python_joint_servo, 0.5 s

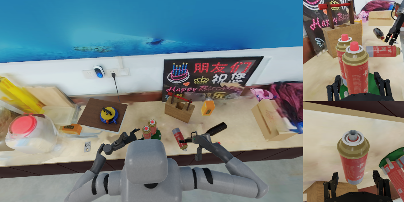R joints -38 71 16 -126 -89 -50 13, 307 -265 85, 33 35 -88, -30 92 25, 72. L joints 14 46 18 -109 -33 -7 -37, 354 67 140, 44 -89 -10, -90 -44 -1, 71. Camera -85 -13 1249, 55 -1 -83, -5 -100 -2
right.servo_j([-0.671, 1.239, 0.272, -2.196, -1.559, -0.867, 0.221])
right.gripper.move(0.072)
left.servo_j([0.249, 0.800, 0.316, -1.904, -0.578, -0.125, -0.653])
left.gripper.move(0.071)

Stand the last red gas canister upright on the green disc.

right.servo_j([-0.462, 1.290, -0.018, -2.133, -1.564, -0.771, 0.228])
left.gripper.move(0.072)
